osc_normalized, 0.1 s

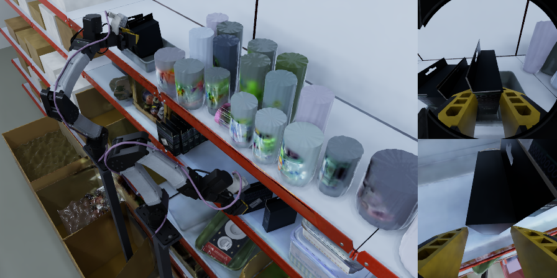R 273 -384 73, 77 -22 -61, -29 -96 -2, 67. L 290 307 460, 99 1 -14, 1 -100 -3, 31. Camera -344 -961 1118, 47 58 -67, 77 -63 0

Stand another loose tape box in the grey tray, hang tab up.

[0.019, -0.007, -0.015, 0.001, 0.004, 0.001, -0.44, -0.001, 0.008, -0.063, 0.006, -0.005, 0.000, 1.00]
